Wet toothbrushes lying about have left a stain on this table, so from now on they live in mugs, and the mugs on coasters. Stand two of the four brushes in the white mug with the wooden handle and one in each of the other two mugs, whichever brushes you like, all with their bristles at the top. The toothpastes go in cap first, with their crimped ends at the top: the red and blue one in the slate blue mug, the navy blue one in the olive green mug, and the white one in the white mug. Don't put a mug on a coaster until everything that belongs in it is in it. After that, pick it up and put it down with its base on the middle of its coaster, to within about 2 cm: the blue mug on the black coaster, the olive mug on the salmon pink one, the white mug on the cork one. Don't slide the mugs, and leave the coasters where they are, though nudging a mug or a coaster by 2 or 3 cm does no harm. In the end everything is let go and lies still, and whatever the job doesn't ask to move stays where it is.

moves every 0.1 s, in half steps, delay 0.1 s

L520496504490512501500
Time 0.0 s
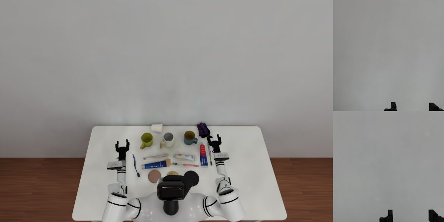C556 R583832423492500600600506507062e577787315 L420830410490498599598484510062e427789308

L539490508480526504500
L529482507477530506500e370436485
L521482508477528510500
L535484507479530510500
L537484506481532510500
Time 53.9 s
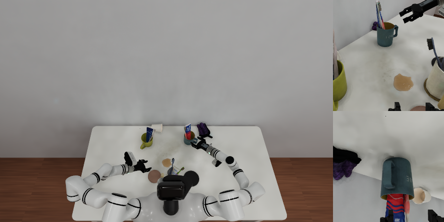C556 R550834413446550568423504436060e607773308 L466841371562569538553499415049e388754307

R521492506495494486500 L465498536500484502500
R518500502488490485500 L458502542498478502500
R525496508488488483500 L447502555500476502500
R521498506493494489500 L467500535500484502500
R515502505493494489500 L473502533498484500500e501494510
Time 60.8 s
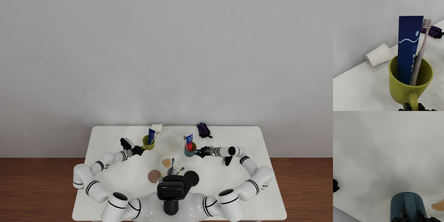C556 R554840392448579533446500416017e616753319 L456841398547572551574500433014e394751320

R508502437500494500490 L506500433500526500490
R508506441 L504502441498522500490
R508506441500496500490 L504504439498520500490
R506504435500494500490 L507502431500526500490
R506506441498494498490 L506504437498520500490
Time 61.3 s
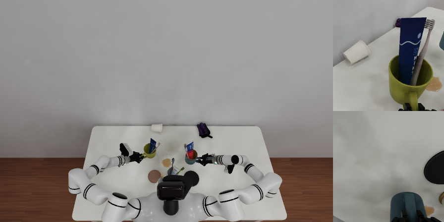C556 R554840377446578531450500413017e621750310 L457841384556572541559501419014e390750314

R506506443500494498490 L506506441500520500490
R506508435502494500490 L509508431500528500490
R506510441498494500490 L506508439498522498490e498496496
R506512441498494500490 L506510441498524500490
R504512435500492500490 L508512437500530500490
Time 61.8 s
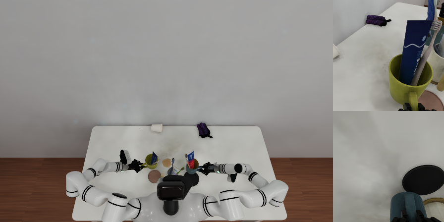C556 R556842363445579527456500410017e624749300 L459842368563572528540501408014e389750311

R503512447 L509510453500522498490
R502512458 L508514457498514498490
R502514456500496500490 L509518451500518500490
R500522464 L506522463498512500490
R499522486 L505520485
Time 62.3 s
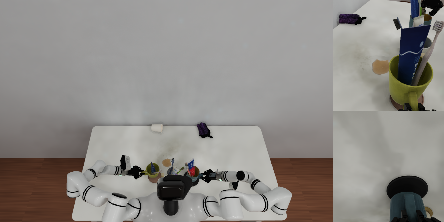C556 R557845351444579525460500408017e625748293 L460846357567572517523501403014e389752311

R498520496 L504520496
R498520496 L507520493
R498520496 L507518491
R498518496 L505516491
R498510496500502500533 L503510492498502498536
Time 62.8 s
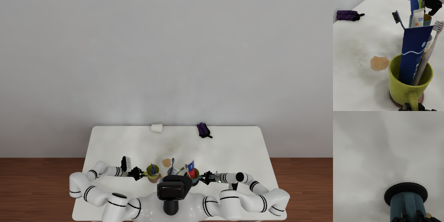C556 R557849350444579525460500408017e624752292 L460850357567573517523501403014e391755311

R498504496500502500533 L505504493500502498536
R497504494500500500527 L506502495500500498529
R499504494498498500508 L502502496500500500509
R499504494 L502504496
L499504494
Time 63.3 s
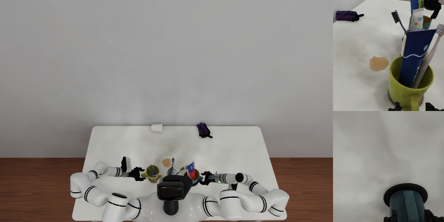C556 R556850350444579525460500408049e624752291 L460851356568572516523501403049e391756311

R513478493 L481482492
R529456485 L465460487
R542440480 L451444491
R544434476 L449436489
R536438478 L455438492
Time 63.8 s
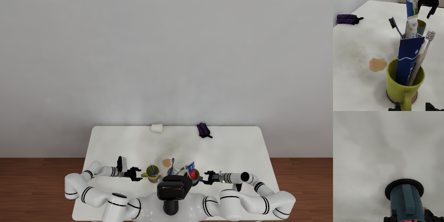C556 R562840349443578525460500408049e626745287 L454842354568572516522501402049e387749308

R528446479 L463446494
R517470486 L480470496
R507494491 L492492499
R500500496
hold
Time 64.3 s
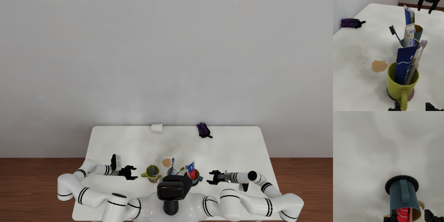C556 R566831346444579525460500409049e627736283 L448834353567572516522501403049e384741305

hold
hold
hold
hold
hold
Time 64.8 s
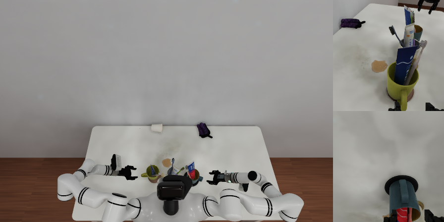C556 R566831346444579524460500408049e627736283 L449834353568572516522501403049e384741305

hold
hold
hold
hold
hold
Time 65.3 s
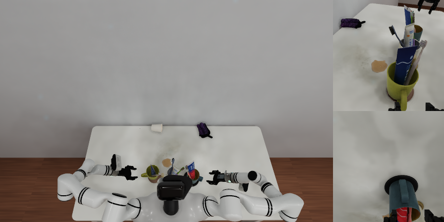C556 R566831346444579524460500408049e627736283 L449834353568572516522501403049e384741305

hold
hold
hold
hold
hold
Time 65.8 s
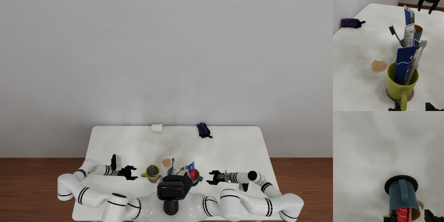C556 R566831346444579524460500408049e627736283 L449834353567572516522501403049e384741305

done
